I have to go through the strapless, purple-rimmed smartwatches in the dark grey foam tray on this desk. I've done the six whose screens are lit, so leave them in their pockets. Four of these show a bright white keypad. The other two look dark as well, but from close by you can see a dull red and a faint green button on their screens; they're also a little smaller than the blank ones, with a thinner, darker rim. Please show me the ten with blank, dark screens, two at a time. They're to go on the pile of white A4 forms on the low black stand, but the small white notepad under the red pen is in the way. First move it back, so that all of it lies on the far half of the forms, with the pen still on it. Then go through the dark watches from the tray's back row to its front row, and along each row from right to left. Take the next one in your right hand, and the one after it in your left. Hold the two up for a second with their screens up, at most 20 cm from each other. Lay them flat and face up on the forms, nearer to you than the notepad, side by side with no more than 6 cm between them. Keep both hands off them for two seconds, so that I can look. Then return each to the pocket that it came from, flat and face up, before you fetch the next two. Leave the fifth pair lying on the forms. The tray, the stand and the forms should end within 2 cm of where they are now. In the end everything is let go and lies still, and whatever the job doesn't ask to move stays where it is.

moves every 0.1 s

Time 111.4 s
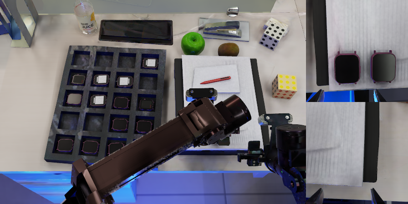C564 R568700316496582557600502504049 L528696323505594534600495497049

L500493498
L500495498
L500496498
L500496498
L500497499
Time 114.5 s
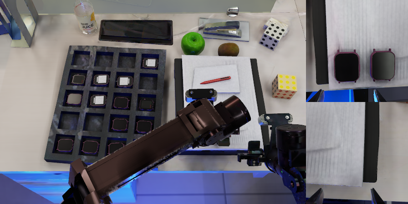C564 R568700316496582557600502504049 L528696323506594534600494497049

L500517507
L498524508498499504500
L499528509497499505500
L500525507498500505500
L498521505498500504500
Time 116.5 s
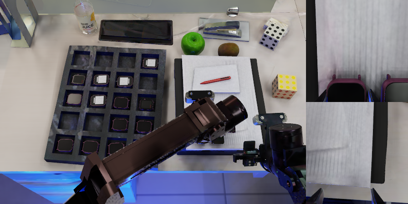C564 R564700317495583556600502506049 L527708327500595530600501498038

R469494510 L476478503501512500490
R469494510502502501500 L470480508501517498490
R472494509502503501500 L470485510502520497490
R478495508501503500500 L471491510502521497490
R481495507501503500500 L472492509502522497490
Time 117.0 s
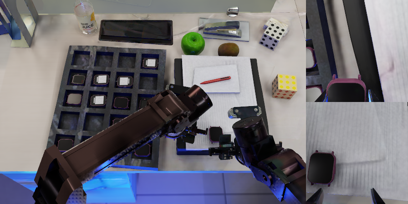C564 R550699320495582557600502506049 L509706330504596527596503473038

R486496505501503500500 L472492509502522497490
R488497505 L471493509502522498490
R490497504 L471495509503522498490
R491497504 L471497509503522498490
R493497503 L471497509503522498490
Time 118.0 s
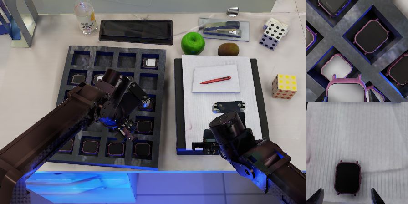C564 R541698323495582557600502505049 L474710335517597519562505422038

R498498502 L471499509504522498490
R499498501 L471499509504523498490
L471499509504523497490
L470499508503523497490
R502499500 L470500507503523497490
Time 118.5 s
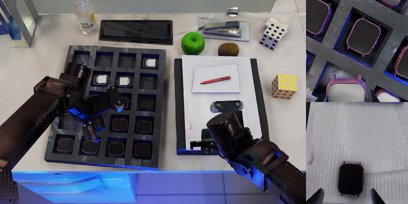C564 R540697323495582557600502505049 L456713339523596514534506406038

R502499500 L470501506503523497490
L473501507503522497490
L478499507503519497490
L484498505503516497490
L494497503502510497490
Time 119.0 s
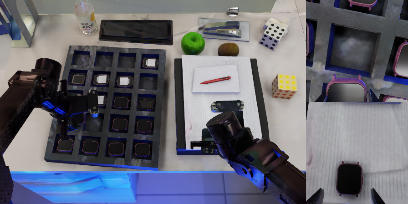C564 R540697323496582557600502504049 L442715341526596509509506401038

L496497503502508497490
L495496504502508497490
L493496504502507497490
L495496504502506497490
L498496504502506497490
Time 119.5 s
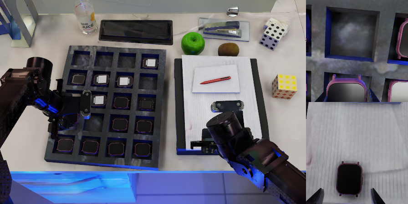C564 R540697323497582557600502504049 L438716341527596507500507400038

L498496504502506497490
L498496503502505497490
L497496503502505497490
L500495503501504497490
L503495503501502497490
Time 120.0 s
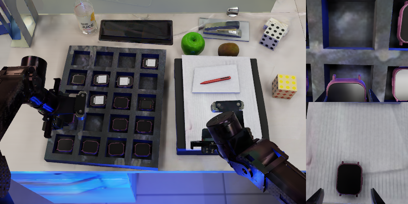C564 R540697323497582557600502504049 L435717342527596505493507400038

L505495502501501496490
L505495502502501496490
L505495502502501497490
L505495502502501497490
L504495502
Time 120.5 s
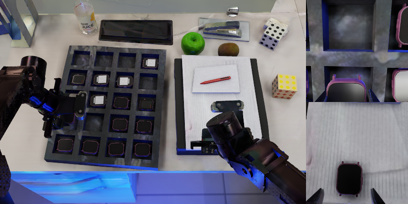C564 R540697323497582557600502504049 L436717342529596505493507401038

L503496502
L501497502
L500498502
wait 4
R500504501499500499500 L498502500499500500490
R501508502498501499500 L496505499497500500490
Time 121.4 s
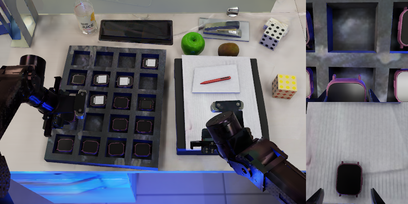C564 R540698323497582557600501504049 L436716343530595506492509401038

R501513504496502498500 L496510498496500500490
R500516507495502497500 L498515496494500500490
R500517508495502497500 L499517497494500500490
R500515507496501497500 L499517498494500500490
R500511506497501498500 L499515498495500500490
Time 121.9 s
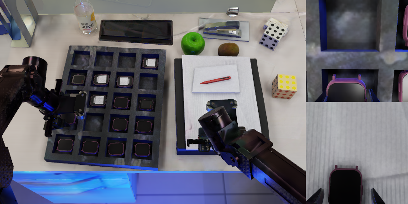C564 R540705325503587550600496502049 L435721343530595500492503400038

R500509506497501498500 L500513497495500500490
R500507505 L500510497496500500514
R501505503 L500508497497500500500
R500502502 L500505497
L500505499499500500493
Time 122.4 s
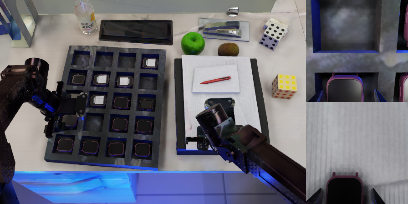C564 R540708327505588548600494501049 L435723342531595497492500400049

R500501500499500499481 L500505499499500500492
R500501501500500500481 L500505499498500500495
R501501500500500500489 L500504497
R500502499499500500492 L500504497
R500501500499500500492 L500503498
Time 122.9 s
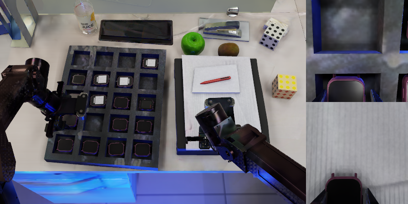C564 R540708327505588548600494501038 L435724343531595497492499400043

R500501499499500500492 L500502498
R500494499502500501490 L500494499501500500500
R499487500504499503490 L500486499504500500500
R488481502504494502490 L496476498506500500500
R476480504502489501490 L491470497508500500500
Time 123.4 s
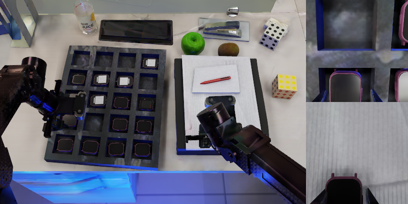C564 R538703328501586551600496504038 L434719342531595501492504400043

R466487505501484500490 L480477491506500499508
R463496505500481500490 L472487487503500498508
R461500506500480499490 L472495487501500498505
R459498508501480500490 L477496489
R459498508501480500490 L483496491
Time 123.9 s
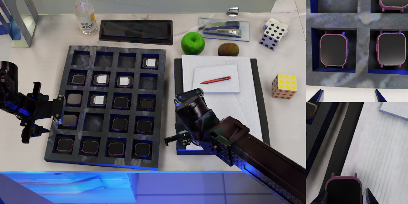C564 R523702330489586549596495529038 L423714337533594505494508400050

R459498507501480500490 L485497492501501499500
R458498507501480500490 L488498493
R458498507501480500490 L490497494501500499500
R459500506501480500490 L492497495
R460502506501480501490 L492497496
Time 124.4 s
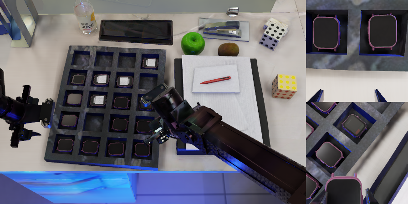C564 R502704334474587542581495559038 L417713334534594506494509401050

R460504506501480501490 L494498497501500499500
R459505506502480500490 L495498497
R459505505502480500490 L495498497
R459505505501480500490 L494498497
R460504506501480500490 L495498497
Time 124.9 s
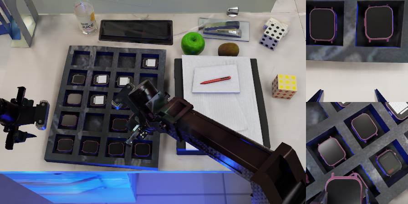C564 R486707337465587535562494578038 L414713333534594507494509401050

R461506504501480499490 L496498497
R461506502500479500490 L498498498
R461506502500479500490 L499498499
R462506502500480501490
R465506501500481501490
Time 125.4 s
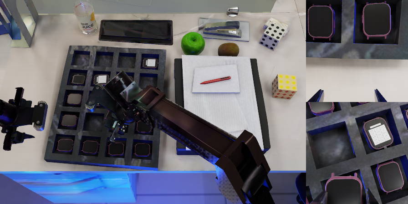C564 R466712341456587523534493594038 L413713333534594507494509401050

R476503499500486501490
R480502498500489501490
R480500499500490501490
R480501498500490501490
R484501497499491500490
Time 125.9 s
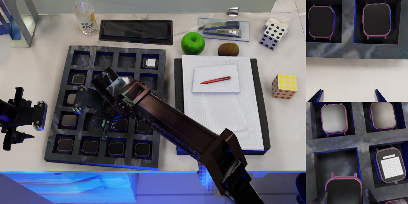C564 R457715343452586516519492598038 L413713333535594507494510401050

R488500497499492501490
R490499497499493501490
R490499497499494501490
R490499497499495501490
R490499496499495501490
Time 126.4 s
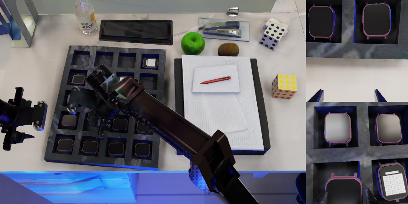C564 R453716343451587512512493599038 L413713333535594507494510401050

R490499496499494501490
R493498496499495501490
R496498495499497501490
R497497495
R497496496
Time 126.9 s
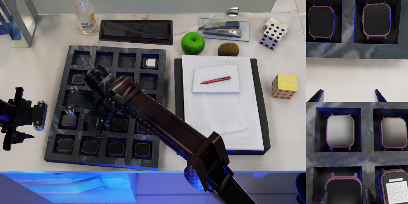C564 R452718343452587510509493599038 L413713333535594507494510401050

R496494497
R495491497
R496492498
R498495499
R500497500
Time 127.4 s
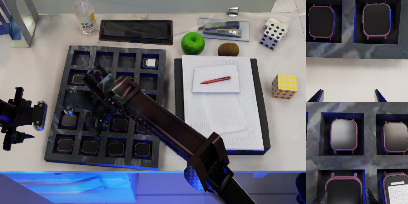C564 R451716342450586509508494600038 L413713333535594507494510401050

hold
hold
hold
hold
R500503499499499499490
R499505497
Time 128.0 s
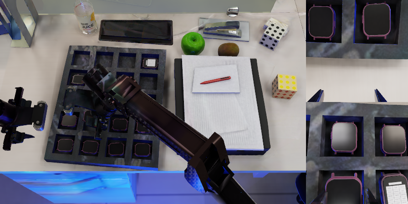C564 R451715342449586509507493600038 L413713333535594507494510401050

R500510496498499498490
R500515496498499497490
R500516497498499497490
R500520497498500497490
R501519498498500497490
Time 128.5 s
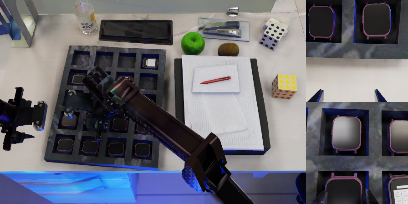C564 R451719342452587507506495600038 L413713333535594507494510401050

R500517499
R500513499498500498514
R500510500
R501508498
R502508499499501498493
